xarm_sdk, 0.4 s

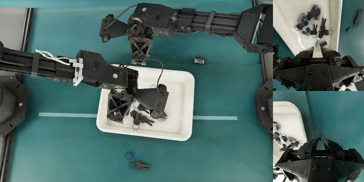R 192 -6 46, 0 -3 -100, 99 -11 0, 18. L 9 50 65, 0 2 -100, -96 29 1, 28. Camera -179 -3 797, 29 2 -96, 2 -100 -2
right.set_servo_cartesian([191.8, -5.8, 45.8, 179.9, 1.6, 83.5])
right.set_gripper_position(251)
left.set_servo_cartesian([9.2, 50.0, 64.7, 179.7, 0.9, -106.7])
left.set_gripper_position(389)

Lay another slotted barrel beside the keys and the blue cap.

right.set_servo_cartesian([192.4, -6.4, 32.4, 179.8, 1.4, 83.3])
right.set_gripper_position(158)
left.set_servo_cartesian([9.0, 50.7, 60.4, 179.6, 1.3, -112.8])
left.set_gripper_position(303)
